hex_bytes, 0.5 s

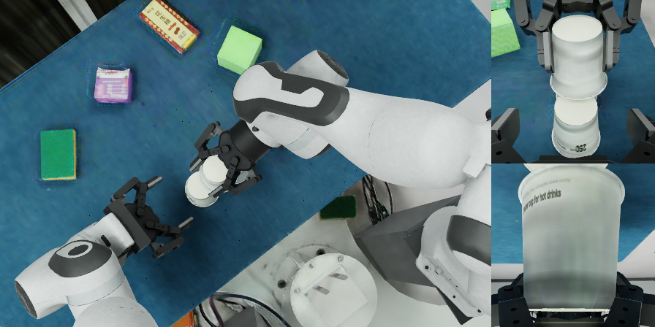R -69 1340 139, -65 56 -51, 61 -1 -79, 50. L -130 1343 98, 65 56 52, 61 2 -79, 85. Camera 1482, 0 99 12, 100 0 0

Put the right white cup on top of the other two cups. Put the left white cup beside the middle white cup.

7FC7FF8008008008006967F57FB80180080080000A
